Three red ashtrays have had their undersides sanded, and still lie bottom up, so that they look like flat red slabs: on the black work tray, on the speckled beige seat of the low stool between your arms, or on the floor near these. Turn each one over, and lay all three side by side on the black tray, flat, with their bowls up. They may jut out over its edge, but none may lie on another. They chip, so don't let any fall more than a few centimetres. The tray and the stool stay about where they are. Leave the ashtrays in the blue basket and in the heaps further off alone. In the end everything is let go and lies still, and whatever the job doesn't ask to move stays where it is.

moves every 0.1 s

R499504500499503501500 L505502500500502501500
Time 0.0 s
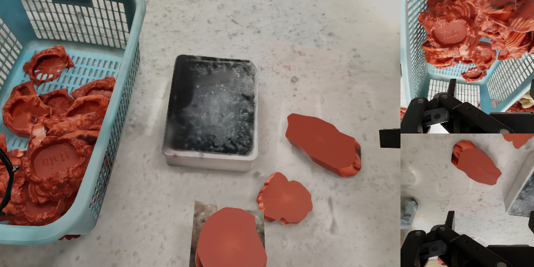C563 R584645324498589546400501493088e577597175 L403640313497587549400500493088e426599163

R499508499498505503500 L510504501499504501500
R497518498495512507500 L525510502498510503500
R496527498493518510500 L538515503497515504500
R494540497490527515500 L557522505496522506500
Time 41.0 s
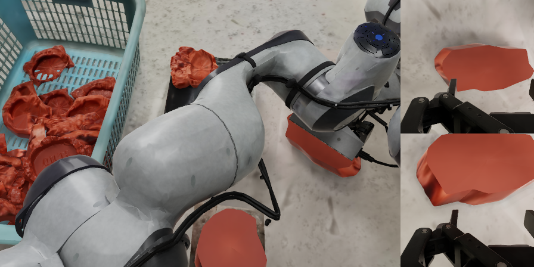C563 R591722379460582459425497566080e588613304 L571699353509599508424502565087e472612275

R512503498501497493500 L500511502500500503500
R512503499501497493500 L502510502
R511503499501497493500 L503507502
R508501500501498495500 L502503502
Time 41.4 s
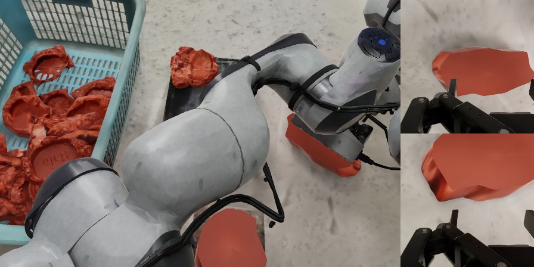C563 R594722379464584459424498565080e588612304 L571702353507599508424500565087e474614275

R504500500500499496500 L501499502
L499497501
L498496501
L498498499
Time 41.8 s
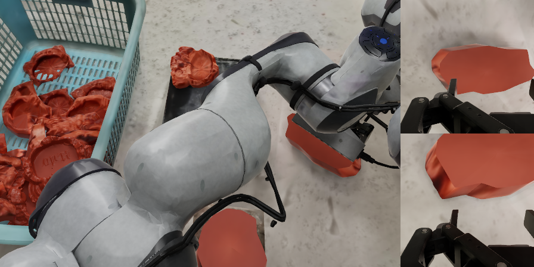C563 R594722379467585459423500563080e587611304 L572702354507599508424500565087e474615275

L498499499
L498499498
L498499498
L498499498
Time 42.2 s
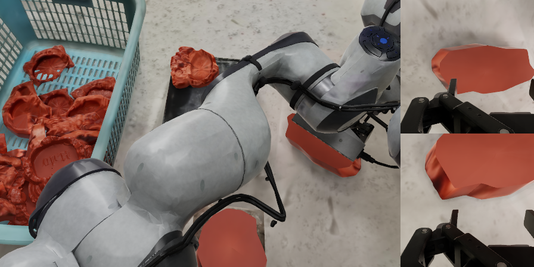C563 R594722379467585459423501564080e587611304 L572702354507599508424500565087e474615275

L498499498
L498499498
R498503500 L498499498
R497505499 L498499498
R494512497500499501500 L495508496
R490517496 L492516494501500499500
R487521495 L486536489502500498500
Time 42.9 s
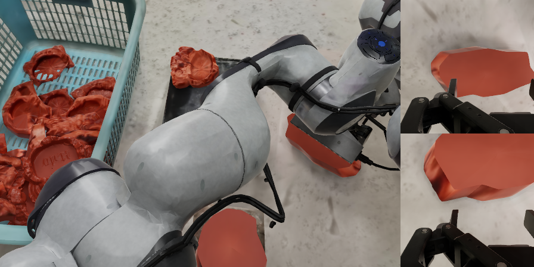C563 R593725378467585459423501564080e587611304 L571704353507599508424500565087e474614275

R486523495501498501500 L481553485504500496500
R487522495 L479562485504500496500
R489519495 L479564486504499497500
R492515496 L486555493503499498500
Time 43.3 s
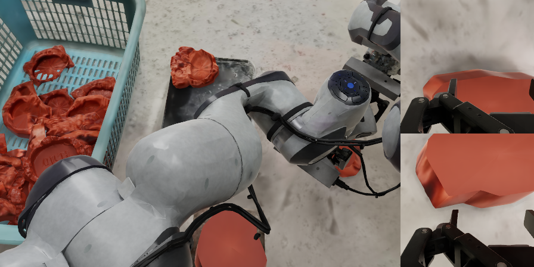C563 R590730376468585458423502564080e585611304 L566723349510599511424500565087e473613276

R493512496 L494546500503499498500
R495509498 L503535506502499498500
R495507499 L508530509
R495505499 L511524511
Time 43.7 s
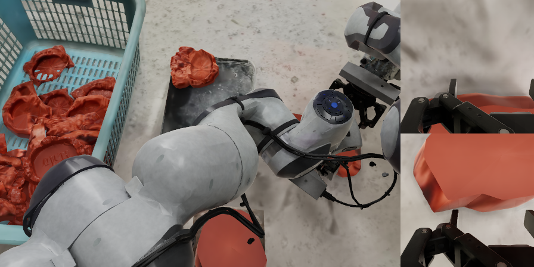C563 R589732375468585458423502564080e585611304 L564733348510599511424500565087e473615277

R495503499 L514519514502499498500
R493502498 L516512516503499498500
R491501496 L518509518503499498500
R490500494 L518507518503499499500
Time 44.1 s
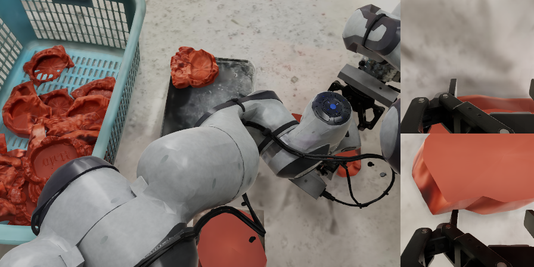C563 R589734374468585458423502563080e584611304 L565735350510599511424501565087e474618278

R489499493 L518506518
R490497494501499502495 L516507515502500500495
R491496495501499503495 L514507513502500500495
R493496496501499503485 L512507511502500500486
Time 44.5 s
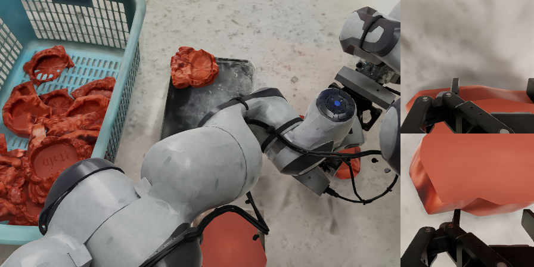C563 R587734373469585459422502563075e584610303 L567735351510599511424500565082e475621278

R493497495500499503490 L511506511502500499490
R494498495500500503491 L510505512502500499491
R493499493499499503500 L510504513
R493499493499499503500 L510504513
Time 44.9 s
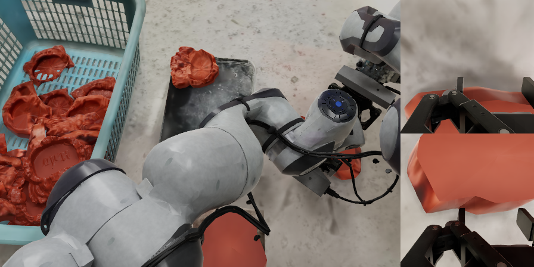C563 R588733374469586459422502563065e584610303 L567736351509599511424500565073e476621278

R493499493499499503500 L510503513502500498500
R493499493499499503500 L511501513503500498500
R493499493499500503500 L511497512503500497500
R493499492499500503500 L511493511503500497500
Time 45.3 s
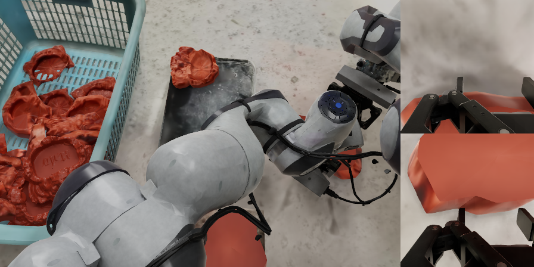C563 R588733374469586460422501562065e584609303 L567739351509599511424500565073e477624279

R492500492498500503500 L510492511503500497500
R492500491498501503500 L510493510503500497500
R492500491498501503500 L509493510502500497500
R492500491498501503500 L509493510502500497500
R492500491498501503500 L509493510502500497500
R492500491498501503500 L509493510502500497500
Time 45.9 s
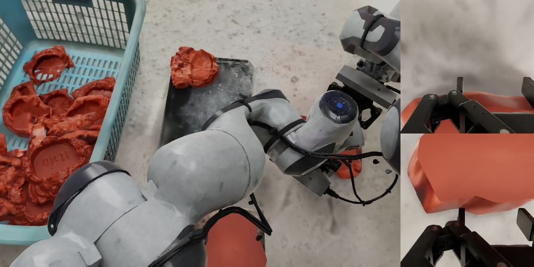C563 R588733374469586460422501562065e584609303 L567739351508599511424499565073e477624279

R492500491498501503500 L509493510502500497500
R492500491498501503500 L509493510503500497500
R492500491498501503500 L509493510503500496500
R492500491498501503500 L509493510503500496500
R492500491498501503500 L509493510503500496500
R492500491498501503500 L509493510503500496500
R492500491498501503500 L509493510503500496500
R492500491498501503500 L509493510503500496500
R492500491498501503500 L509493510503500496500
R492500491498501503500 L509493510503500496500
R492500491498501503500 L509493510503500496500
R492500491498501503500 L509493510503500496500
R492500491498501503500 L509493510503500496500
R492500491498501503500 L509493510503500496500
R492500491498501503500 L509493510503500496500
R492500491498501503500 L509493510503500496500
R492500491498501503500 L509493510503500496500
R492500491498501503500 L509493510503500496500
R492500491498501503500 L509493510503500496500
R493500493498501503500 L508493509503500496500
R495500495498501503500 L507493507503500496500
R498500498498500503495 L504493505503500496500
R500500501498500503495 L502493502503500496500
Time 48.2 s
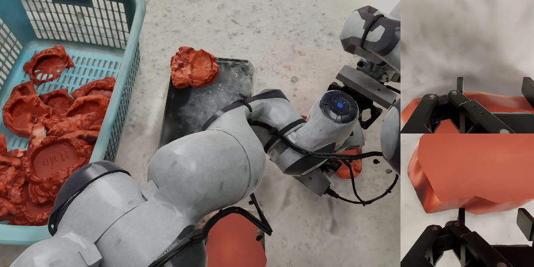C563 R588733374469586460422501562063e584609303 L568739352508599511424499565073e477624279

R501499502498499503479 L502493502502500496500
R501498503498498503484 L501493502502499497500
R500498504497497503467 L500493501502499497500
R499498504497496503481 L500493501502499497500
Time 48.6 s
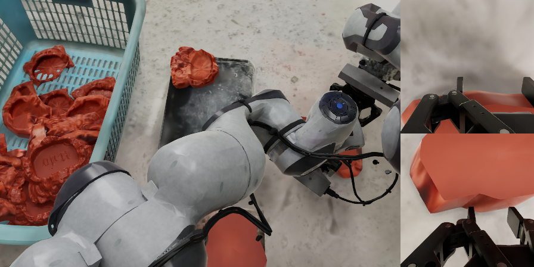C563 R589732375469586460421500562037e584609303 L568739352509599511424499565073e477624279

R499499504497496502476 L501493501502499497500
R499501501497496502491 L500493501502499497500
R500500500500500500494 L500500500500500500500
R500500500
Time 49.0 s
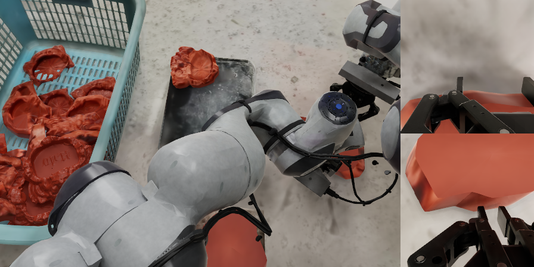C563 R588731375469586460421500561020e584610303 L568739352509599512424499565073e477624279

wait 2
R500501500499499500500 L500498499
R499502501499497501500 L499497499
R499503502498495501500 L499494498501500499500
R499505503497492501500 L499491496
R497505501497492501500 L499490496
R496505500497493501500 L499489496
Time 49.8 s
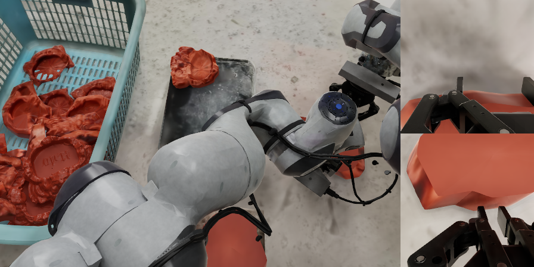C563 R588731376470586459419499559020e584610303 L568739352509599512424499565073e477624279

R495505498497495501500 L500489498
R493505495497496501500 L502489499
R491504494497497501500 L503488501
R490504492497497501500 L505488503
R490504492497497501500 L506488504
R489504491497497501500 L507488505
R490504491497497501500 L508488506
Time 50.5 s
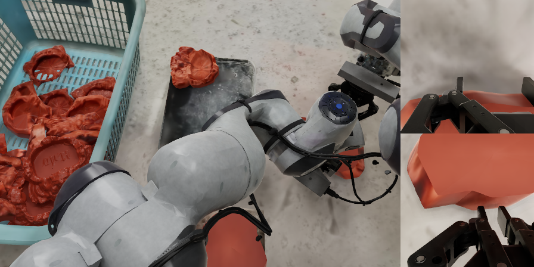C563 R588731376471586458418500557020e584610304 L568739352509599512424499565073e477624279

R490504491497497501500 L509488506
R491504492497497501500 L509488506502500497500
R491504492497497501500 L510488507502500497500
R492504492497497501500 L510488507502500497500
R492504492497497501500 L510488507502500497500
R492504492497497501500 L510488507502500497500
R492504492497497501500 L510488507502500497500
R492504492497497501500 L510488507502500497500
R492504492497497501500 L510488507502500497500
R492504492497497501500 L510488507502500497500
R492504492497497501500 L510488507502500497500
R492504492497497501500 L510488507502500497500
R492504492497497501500 L510488507502500497500
R492504492497497501500 L510488507502500497500
R491504491497497501500 L510488507502500497500
R491504491497497501500 L511488508502500497500
R490502490497497501500 L511487508502500497500
R490501490497497501500 L512486509502500497500
R490498490497497501500 L512483509502500497500
R490494490497497501500 L512481509502500497500
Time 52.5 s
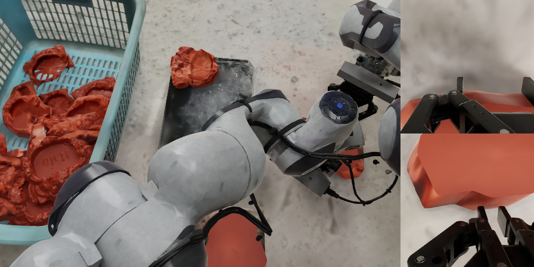C563 R588731376471586458418500557020e583610304 L568738352508599511424499565073e477624279

R490490490497498501500 L511478509502500497500
R490486489497498501500 L511476508502500497500
R489486487497501501500 L509475508502503497500
R489486485496503502500 L506475506501505497500
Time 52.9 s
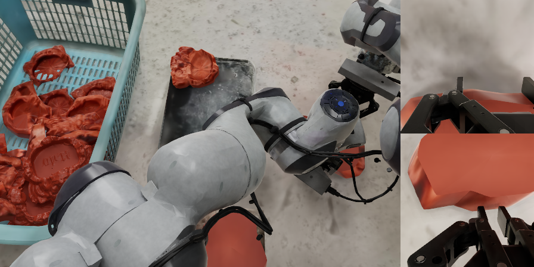C563 R588728376471587459418499557020e583608303 L568737353509599512424499565073e477624279

R488490482496508502500 L502476506501510497500
R487493480496512502500 L498476506501514497500
R484495478496516503500 L494478505501517497500
R481496477496518504500 L490479504500518497500
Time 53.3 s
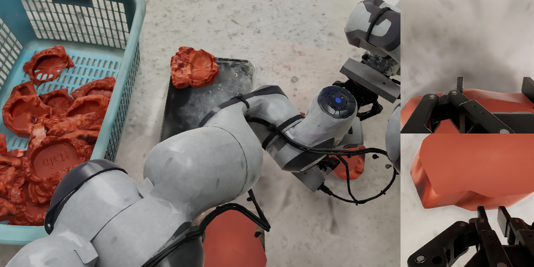C563 R589727374469587462424501565020e583605300 L566737353509599511432498573073e475623279

R479496476497519505500 L490479504500519496500
R479495476497519505500 L490479504501519496500
R479494476497520505500 L492479503501519495500
R479494476497520505500 L493479503501519495500
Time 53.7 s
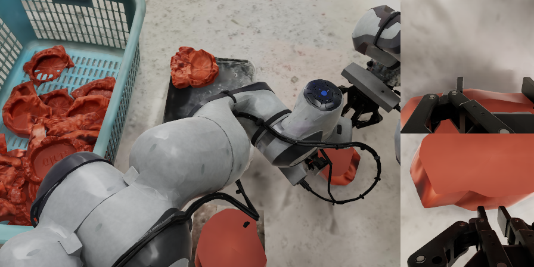C563 R587727371462587468436501577020e584601297 L562737354510599507446499584073e472621282

R479494477498520505500 L494479502501519495500
R478494477498519504500 L495479502501519495500
R478494478498519504500 L496479501501519495500
R478493479498519504500 L497479500501519495500
